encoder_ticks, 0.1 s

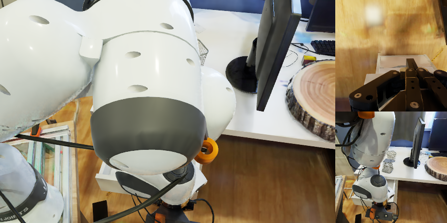R joints -22 52 17 -147 20 198 -97, 338 -8 -100, 0 13 -99, -92 38 5, 0. Camera 251 -308 745, 16 62 -77, 97 -25 0
1794,2637,2239,374,2279,4300,940,0

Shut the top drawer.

1772,2674,2276,414,2266,4299,942,0
